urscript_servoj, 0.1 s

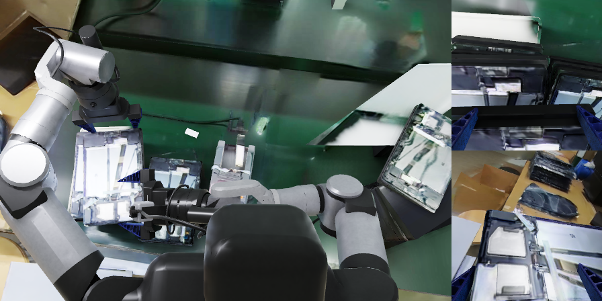R joints -60 -19 73 -110 -25 31 -81, 234 284 239, 8 95 -31, 95 2 30, 103. L joints -91 64 -83 -61 106 90 65, 434 322 227, -12 -2 -99, 13 -99 0, 103. Camera 45 24 1242, 31 0 -95, 1 -100 0
servoj([-1.0425, -0.3282, 1.2714, -1.9235, -0.4284, 0.5494, -1.4100]) # right
rq_move(0) # right
servoj([-1.5855, 1.1233, -1.4428, -1.0585, 1.8527, 1.5788, 1.1370]) # left
rq_move(0) # left

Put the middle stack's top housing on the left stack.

servoj([-1.1183, -0.2558, 1.2743, -1.7608, -0.4687, 0.4904, -1.4298]) # right
servoj([-1.5581, 1.1236, -1.4529, -0.9488, 1.8576, 1.5947, 1.2274]) # left
